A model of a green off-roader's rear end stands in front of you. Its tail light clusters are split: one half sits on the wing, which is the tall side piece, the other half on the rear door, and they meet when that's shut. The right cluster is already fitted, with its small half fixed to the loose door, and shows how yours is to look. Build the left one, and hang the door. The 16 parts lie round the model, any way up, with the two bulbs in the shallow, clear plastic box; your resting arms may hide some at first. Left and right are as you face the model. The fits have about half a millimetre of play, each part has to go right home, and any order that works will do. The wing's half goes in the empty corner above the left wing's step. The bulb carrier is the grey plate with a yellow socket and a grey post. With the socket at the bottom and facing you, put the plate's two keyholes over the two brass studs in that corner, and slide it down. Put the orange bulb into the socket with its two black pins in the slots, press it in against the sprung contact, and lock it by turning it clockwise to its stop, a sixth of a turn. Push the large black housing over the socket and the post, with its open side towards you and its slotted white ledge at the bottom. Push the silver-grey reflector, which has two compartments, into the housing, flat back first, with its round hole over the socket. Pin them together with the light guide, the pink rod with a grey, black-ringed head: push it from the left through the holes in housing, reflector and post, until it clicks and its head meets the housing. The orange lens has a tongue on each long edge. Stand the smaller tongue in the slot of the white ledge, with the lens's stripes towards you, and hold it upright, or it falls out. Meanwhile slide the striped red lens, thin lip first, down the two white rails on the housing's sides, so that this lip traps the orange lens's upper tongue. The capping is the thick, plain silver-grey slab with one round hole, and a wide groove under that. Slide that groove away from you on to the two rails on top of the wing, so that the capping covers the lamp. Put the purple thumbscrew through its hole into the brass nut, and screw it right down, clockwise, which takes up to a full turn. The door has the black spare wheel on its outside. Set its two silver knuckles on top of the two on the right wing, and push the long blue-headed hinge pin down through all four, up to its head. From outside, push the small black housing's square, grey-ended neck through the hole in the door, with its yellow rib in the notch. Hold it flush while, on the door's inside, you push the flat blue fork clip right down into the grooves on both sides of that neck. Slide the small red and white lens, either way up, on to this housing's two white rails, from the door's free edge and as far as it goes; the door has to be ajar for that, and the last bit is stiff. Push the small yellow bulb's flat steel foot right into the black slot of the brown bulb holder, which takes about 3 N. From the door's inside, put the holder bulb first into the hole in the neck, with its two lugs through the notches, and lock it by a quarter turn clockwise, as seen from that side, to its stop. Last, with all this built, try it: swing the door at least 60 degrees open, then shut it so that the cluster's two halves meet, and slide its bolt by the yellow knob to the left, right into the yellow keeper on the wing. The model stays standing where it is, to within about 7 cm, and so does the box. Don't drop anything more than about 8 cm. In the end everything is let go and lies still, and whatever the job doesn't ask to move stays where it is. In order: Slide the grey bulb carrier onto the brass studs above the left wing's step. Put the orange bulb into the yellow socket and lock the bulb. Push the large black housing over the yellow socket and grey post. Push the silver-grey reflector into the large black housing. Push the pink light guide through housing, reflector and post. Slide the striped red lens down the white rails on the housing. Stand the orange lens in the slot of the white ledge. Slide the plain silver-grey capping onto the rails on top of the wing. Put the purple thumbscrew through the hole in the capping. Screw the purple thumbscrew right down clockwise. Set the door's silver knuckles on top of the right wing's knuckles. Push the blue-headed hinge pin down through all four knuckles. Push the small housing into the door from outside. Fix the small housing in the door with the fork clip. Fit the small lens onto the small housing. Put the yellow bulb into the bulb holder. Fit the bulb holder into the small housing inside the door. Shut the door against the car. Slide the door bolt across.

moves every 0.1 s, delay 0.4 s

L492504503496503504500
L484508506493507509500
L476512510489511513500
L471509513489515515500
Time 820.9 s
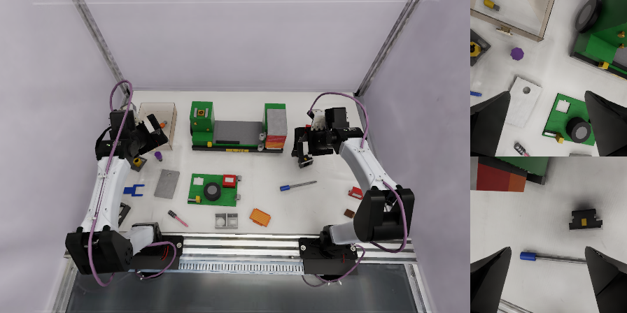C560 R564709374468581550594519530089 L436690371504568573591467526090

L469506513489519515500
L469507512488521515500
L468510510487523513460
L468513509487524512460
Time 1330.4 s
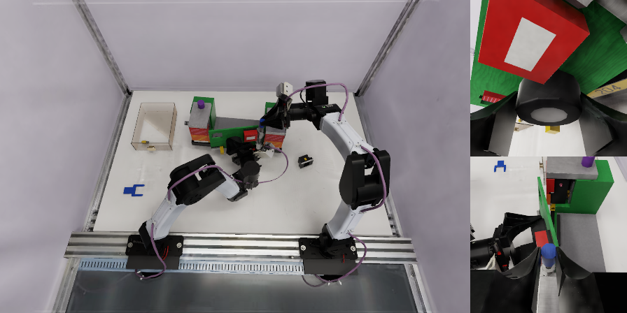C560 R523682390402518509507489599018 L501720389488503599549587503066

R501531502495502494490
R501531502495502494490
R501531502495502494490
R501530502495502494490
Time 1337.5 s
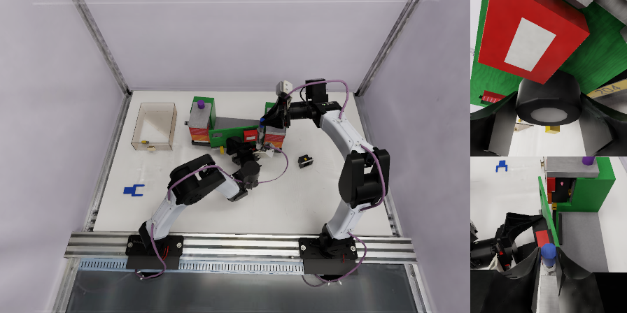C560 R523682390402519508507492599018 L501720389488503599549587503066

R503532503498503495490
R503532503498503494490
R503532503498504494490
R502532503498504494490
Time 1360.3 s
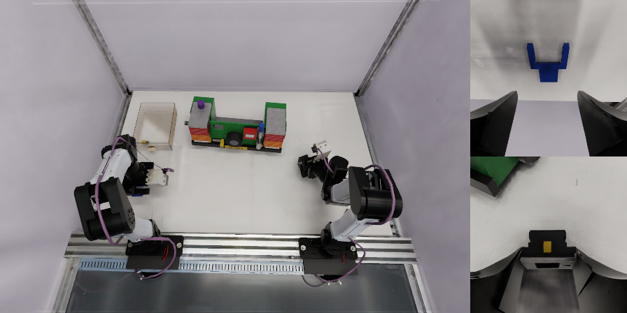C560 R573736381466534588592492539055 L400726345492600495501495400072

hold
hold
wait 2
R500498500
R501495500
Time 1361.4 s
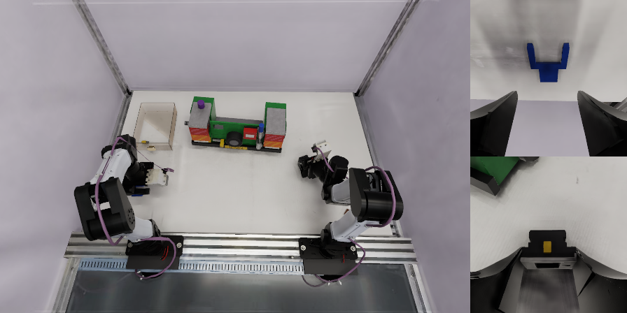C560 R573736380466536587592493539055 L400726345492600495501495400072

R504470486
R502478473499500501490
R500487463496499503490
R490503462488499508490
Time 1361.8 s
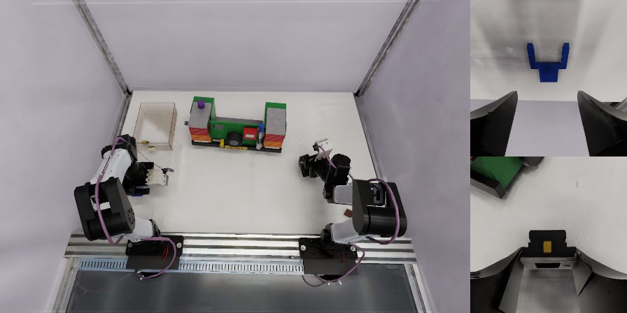C560 R573729379466535587592493539055 L400726345492600495501495400072

R482518464480499514490
R475527470474499518490
R472526475472500521490
R472514481475502521490
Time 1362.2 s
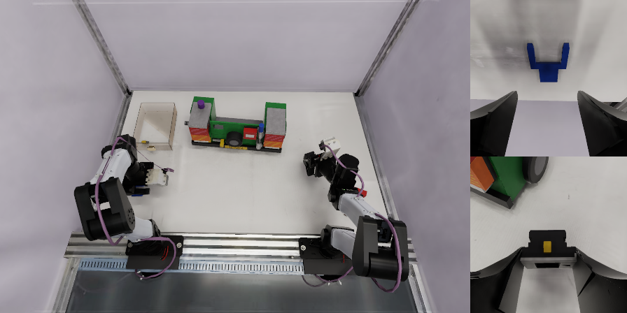C560 R574717373468531590593491536055 L400726345492600495501495400072

R473503488477504520490
R473499491478505519490
R474499491477507519490
R476501491476508517490
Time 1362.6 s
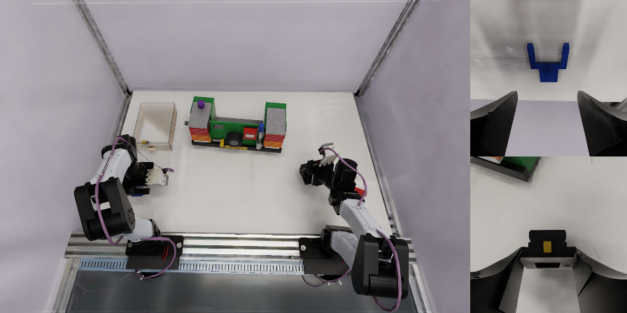C560 R569725365464546581593510535055 L400726345492600495501495400072

R478501490475510516490
R478500491475511514490
R478499491475511514490
R479498491475512512490
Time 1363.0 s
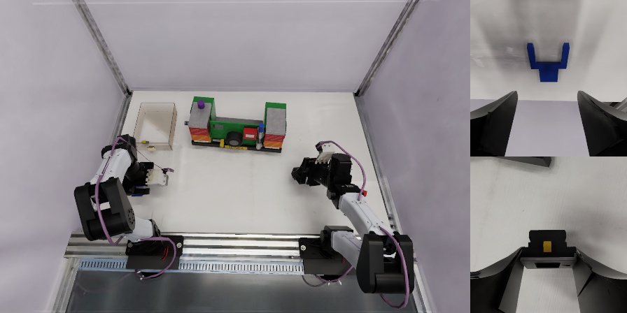C560 R560724361457557570590535527055 L400726345492600495501495400072

R479499491474513511490
R479498491474513510490
R479498491474514509490
R480498490473515507490
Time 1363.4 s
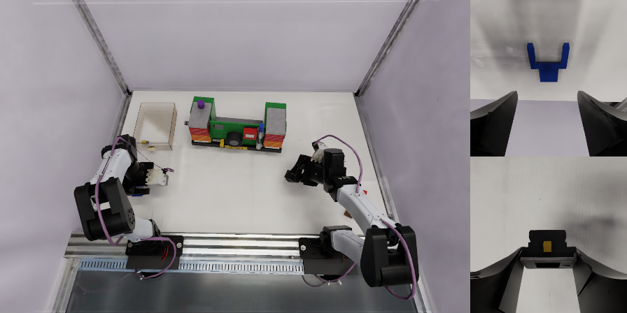C560 R554724357455567559586550510055 L400726345492600495501495400072

R479498490473515506490
R479498490473515504490
R480499489473516503490
R481499488473517501490
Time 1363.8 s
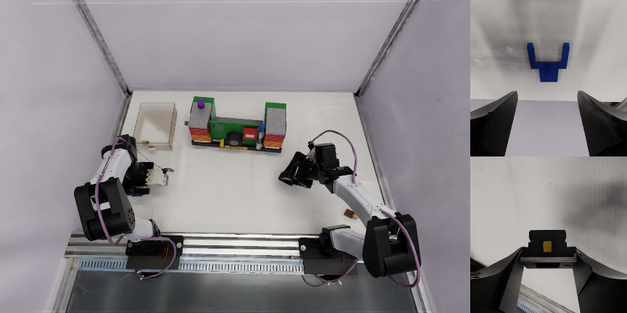C560 R547723354455576546582556489055 L400726345492600495501495400072

R481499488473518500490
R482499488473518498490
R482500489473518497490
R482500488474519495490
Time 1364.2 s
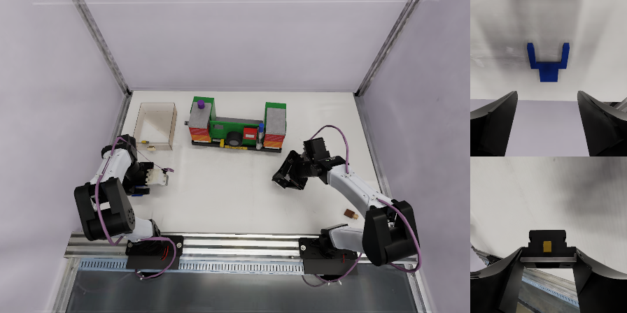C560 R541721351457585532578552466055 L400726345492600495501495400072

R482501488474519494490
R482501488475520492490
R482502489475520490490
R480504491476520488490
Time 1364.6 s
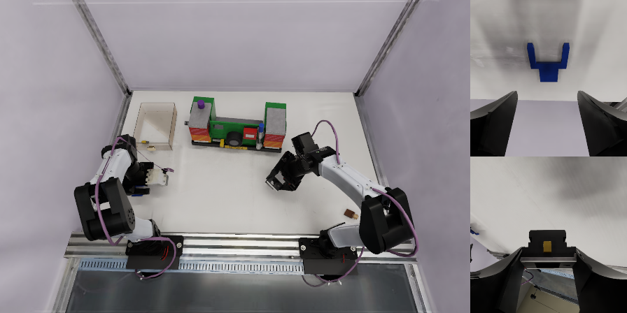C560 R535720348461590519574542448055 L400726345492600495501495400072

R478506492476520487490
R476512501481517488490
R477517507486513491490
R480519512490510493490
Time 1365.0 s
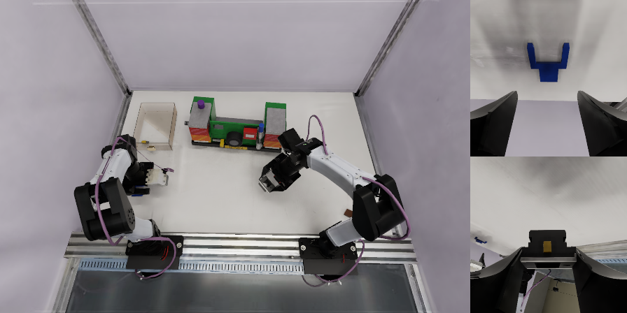C560 R528719346470595502566523429055 L400726345492600495501495400072

R487516510494507495490
R491515508496505496490
R494516505497504497490
R494517505498503498490
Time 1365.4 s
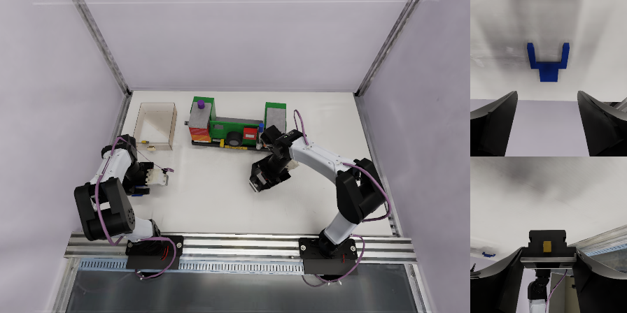C560 R520721347477597492560508420055 L400726345492600495501495400072

R493518505498502499490
R493516506
R493515506
R494515505
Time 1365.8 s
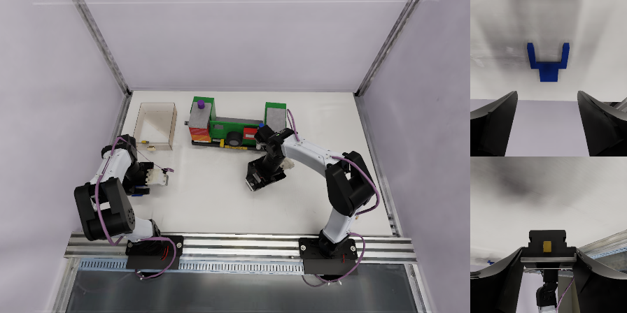C560 R518725349480597489557503418055 L400726345492600495501495400072

R494515505
R494514504
R495512503
R497510502
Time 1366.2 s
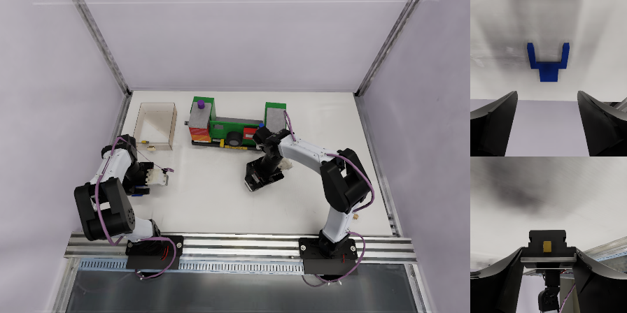C560 R517728350480597489557502418055 L400726345492600495501495400072

R497508501
R498508501
R498508500
R498508500
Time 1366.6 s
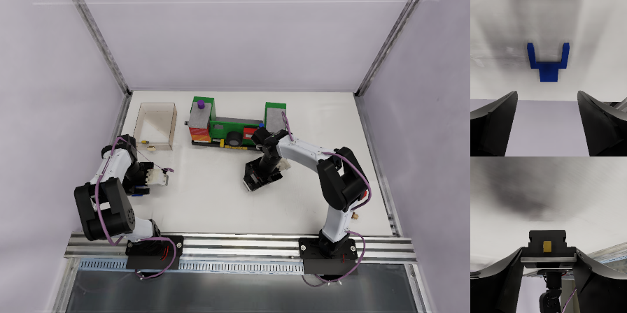C560 R516730351480597489557503418055 L400726345492600495501495400072

R499507500
R499504500
hold
hold
hold
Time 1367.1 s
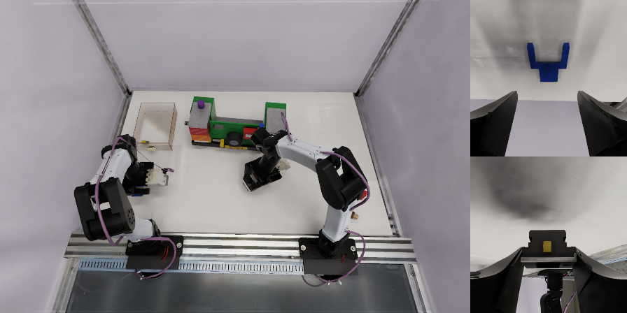C560 R515731351480597489556502417055 L400726345492600495501495400072

R501504500
R501508500
R501508500
R502510499
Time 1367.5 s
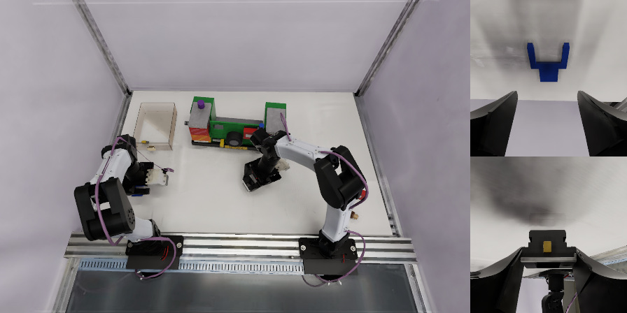C560 R515732351480597489556502417055 L400726345492600495501495400072

R503511498500500498490
R504512497
R505514496
R506515495
R506514495
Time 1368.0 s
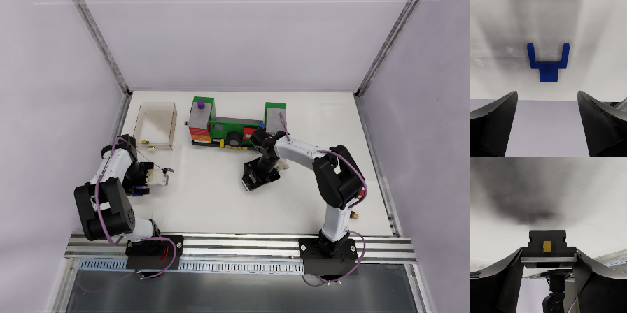C560 R514733352479597490556503417055 L400726345492600495501495400072

R505511495
R505508496
R505506496
R505506495
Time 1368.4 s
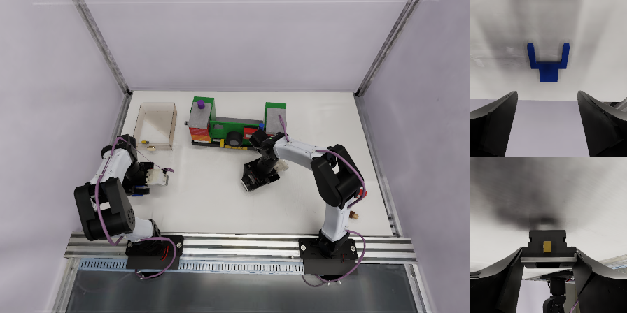C560 R514735352480597490556503417055 L400726345492600495501495400072

R505506495
R506506495
R505505495
R503503497
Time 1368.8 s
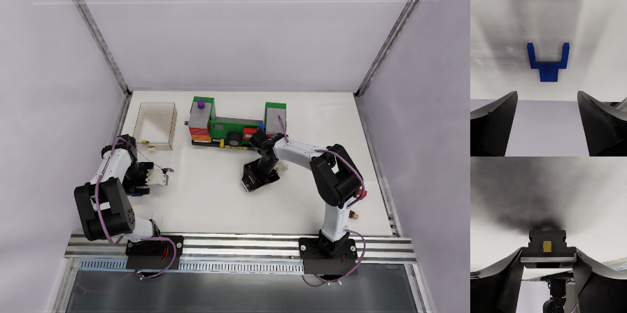C560 R514736353479597491556504417055 L400726345492600495501495400072

R501501499
hold
hold
R500500500500500500524
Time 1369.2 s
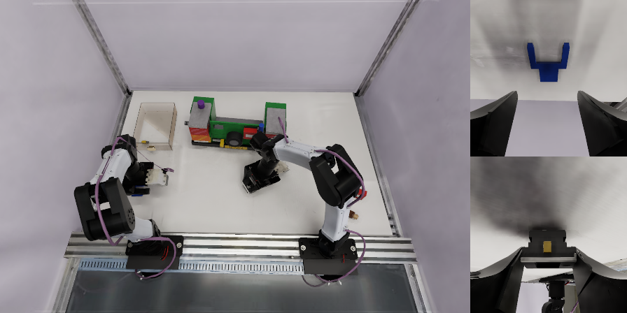C560 R515737351481598489556502417055 L400726345492600495501495400072

R500500500500500500524
R500500500500500500523
hold
hold
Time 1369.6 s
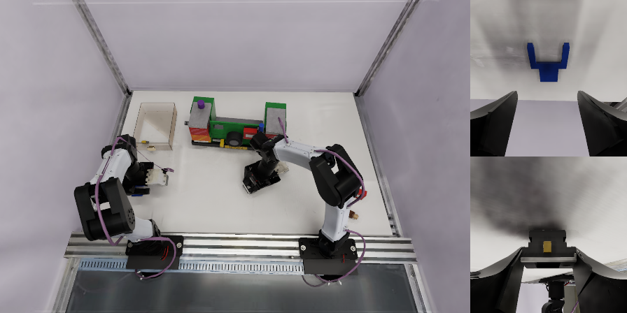C560 R515737351481598489556502417055 L400726345492600495501495400072

hold
hold
R500491503501500501500
R501482506502499502500
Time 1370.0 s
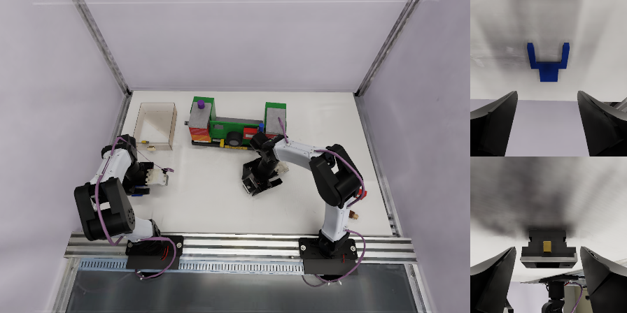C560 R515737351481598489556502417078 L400726345492600495501495400072

R502476506
R503471506
R503472505502500501500
R504476503501500501500
R503479502
R502481504
R500481506503499502500
R499481507503499502500
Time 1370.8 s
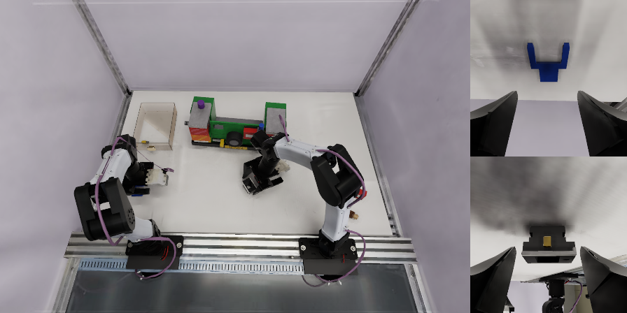C560 R516735351482598488555500417078 L400726345492600495501495400072

R499481507504499503500
R499482507504499503500
R499485506503499502500
R499489504
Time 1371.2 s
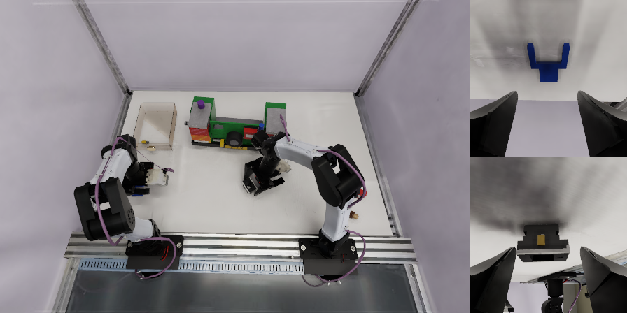C560 R517735350483598486555498417078 L400726345492600495501495400072

R499495502
hold
R501502498
hold
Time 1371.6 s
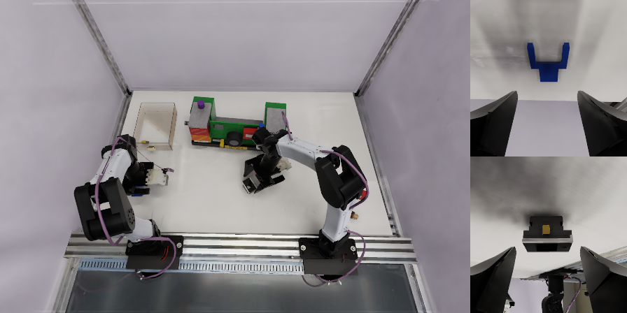C560 R517731352481598489556501417078 L400726345492600495501495400072

hold
hold
hold
hold
